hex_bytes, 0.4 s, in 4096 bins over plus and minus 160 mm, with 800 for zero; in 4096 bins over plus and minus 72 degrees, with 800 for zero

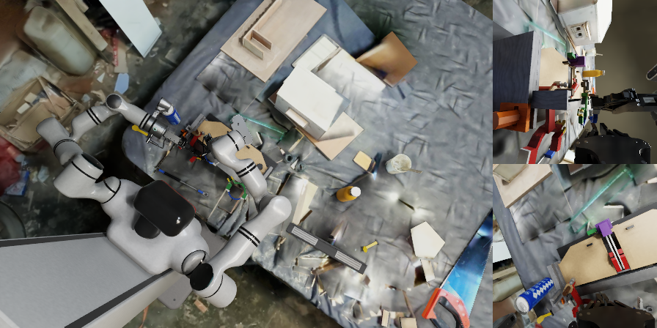R -132 1166 268, -28 94 20, 45 31 -84, 5. L -176 1160 245, 82 33 -46, 27 -94 -20, 12. Camera 1321, 0 98 17, 100 0 0

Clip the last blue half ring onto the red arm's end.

800800800800800800FFF7E880A8ED8017EB7F5D06
